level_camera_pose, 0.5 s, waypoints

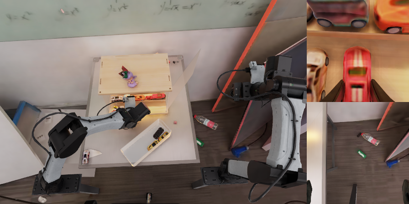R 371 635 387, -2 88 48, 100 0 4, 98. L -118 926 437, -12 76 64, 99 3 15, 27. Camera 956, 1 88 47, 100 -1 0
R593659347498588548600500504098 L471732359488576564599503515027

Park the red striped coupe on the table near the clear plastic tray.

L469725349492577563599500513017
